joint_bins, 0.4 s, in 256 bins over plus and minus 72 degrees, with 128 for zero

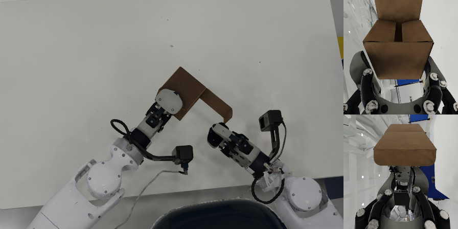R joints -94 -67 76 -101 27 -15 27, 400 -99 195, 74 66 10, -1 16 -99, 23. L joints 45 -54 -25 -94 142 5 -5, 484 -12 203, 66 -74 -13, -3 16 -99, 90. Camera 196 39 1297, 23 -4 -97, -17 -99 0

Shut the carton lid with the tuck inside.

126 133 134 131 135 125 134 50 128 128 128 128 128 128 128 109
